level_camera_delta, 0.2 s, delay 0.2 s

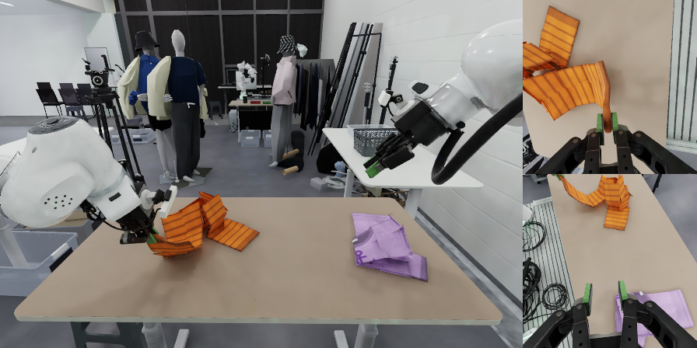R 260 236 566, -63 76 16, 27 2 96, 37. L -284 404 533, 14 92 35, -2 36 -93, 12. Camera 563, 0 40 92, 100 1 0

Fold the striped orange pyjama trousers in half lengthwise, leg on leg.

R500500500500500500499 L505552476485500497489
